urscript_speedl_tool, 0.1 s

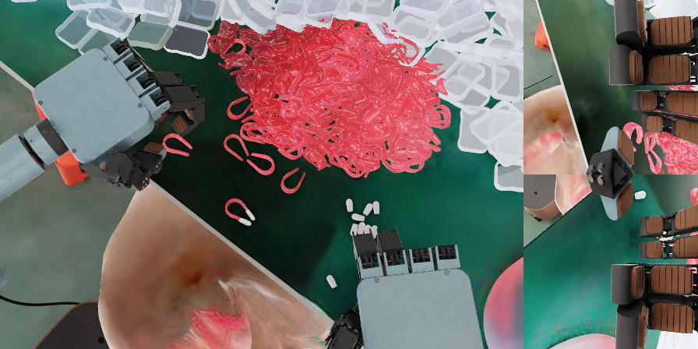R 128 739 125, 0 100 5, -33 5 -94, 26, tips -72 -77 104, -74 -111 111, -52 -124 110, -14 -82 62, 5 -92 53. L -102 727 307, 18 98 2, 53 -11 84, 17, tips -69 82 100, -72 115 108, -44 111 99, -12 82 61, 8 92 52. Camera 756, 1 94 33, 100 -1 0

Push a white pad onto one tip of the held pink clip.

speedl(in_tool([-0.028, -0.063, 0.002, 0.26, -0.22, -0.35]), a=5) # right
rq_move(204) # right
set_thumb([0.000, 0.000, 0.000]) # right
set_index([0.000, 0.000, 0.000]) # right
set_middle([0.000, 0.000, 0.000]) # right
set_ring([0.000, 0.000, 0.000]) # right
set_little([0.000, 0.000, 0.000]) # right
speedl(in_tool([0.000, 0.000, 0.000, 0.00, 0.00, 0.00]), a=5) # left
rq_move(230) # left
set_thumb([0.000, 0.000, 0.000]) # left
set_index([0.000, 0.000, 0.000]) # left
set_middle([0.000, 0.000, 0.000]) # left
set_ring([0.000, 0.000, 0.000]) # left
set_little([0.000, 0.000, 0.000]) # left
